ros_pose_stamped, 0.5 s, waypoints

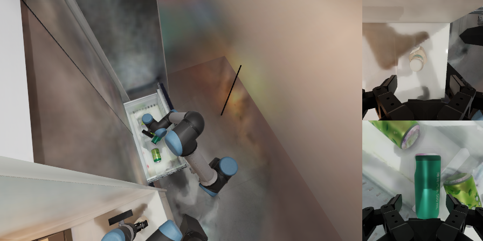R 575 -319 153, -13 1 -99, 98 -11 -13, 73. L 335 243 596, 0 1 -100, -68 -74 -1, 85. Camera 200 10 1546, 16 -35 -92, -91 -42 0
right_pose: {position: {x: 0.5754, y: -0.3187, z: 0.1533}, orientation: {x: -0.744, y: -0.665, z: 0.046, w: 0.049}}
right_gripper: {position: 0.0730}
left_pose: {position: {x: 0.3351, y: 0.2432, z: 0.5960}, orientation: {x: -0.932, y: 0.363, z: 0.003, w: 0.004}}
left_gripper: {position: 0.0849}

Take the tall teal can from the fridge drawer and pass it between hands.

right_pose: {position: {x: 0.5810, y: -0.2755, z: 0.1148}, orientation: {x: -0.737, y: -0.672, z: 0.069, w: -0.001}}
